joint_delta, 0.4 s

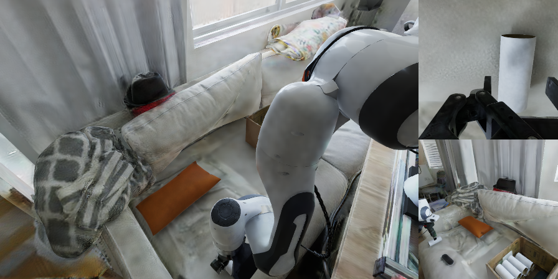R joints 37 74 3 -101 -12 172 58, 385 362 276, -5 0 -100, 15 99 -1, 66. Camera 275 543 1071, 47 -54 -70, -79 -61 -6

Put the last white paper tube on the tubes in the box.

R505581500586504497497497
